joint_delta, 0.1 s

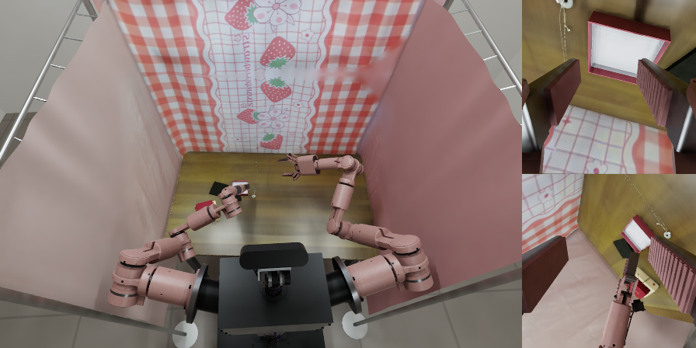R joints -53 108 130 -93 27 102 49, 542 -91 209, 36 72 -59, -65 -26 -71, 64. L joints -120 -104 140 -92 9 94 104, 514 116 81, 54 -12 -83, -10 97 -20, 47. Camera -191 27 1330, 53 -1 -85, -5 -100 -1

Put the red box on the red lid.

R499503496498498498500501 L343433485797393433594501
